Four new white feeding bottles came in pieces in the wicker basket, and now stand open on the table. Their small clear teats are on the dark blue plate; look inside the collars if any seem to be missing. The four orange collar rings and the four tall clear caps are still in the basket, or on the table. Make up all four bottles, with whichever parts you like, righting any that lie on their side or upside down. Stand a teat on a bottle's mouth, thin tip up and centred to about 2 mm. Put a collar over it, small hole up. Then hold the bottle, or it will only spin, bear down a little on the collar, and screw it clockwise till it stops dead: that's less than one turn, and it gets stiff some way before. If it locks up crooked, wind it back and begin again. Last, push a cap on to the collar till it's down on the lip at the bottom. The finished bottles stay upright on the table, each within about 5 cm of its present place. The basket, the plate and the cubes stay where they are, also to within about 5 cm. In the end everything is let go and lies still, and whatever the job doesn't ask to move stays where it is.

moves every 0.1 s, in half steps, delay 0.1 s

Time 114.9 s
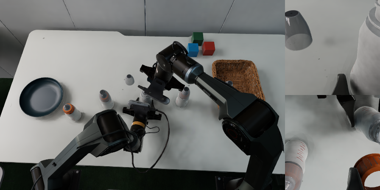C565 R511677339491599513412486545038 L499711339520536591598502478058

L504500502
L502500502498502500485
L502500500500502500485
L500500500500500500492
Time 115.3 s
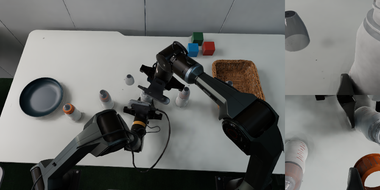C565 R511677339491599513412486545038 L500711340521537591597501477052

L500500500500500500492
L498500500500500500492
L498500500500500500478
hold
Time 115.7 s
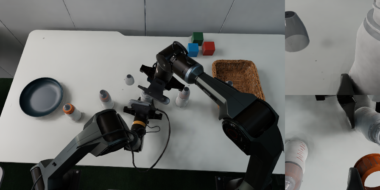C565 R511677339491599513412486545038 L500711340521537591597501477052

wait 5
L511496485
L524492472
L534494462
L539496455
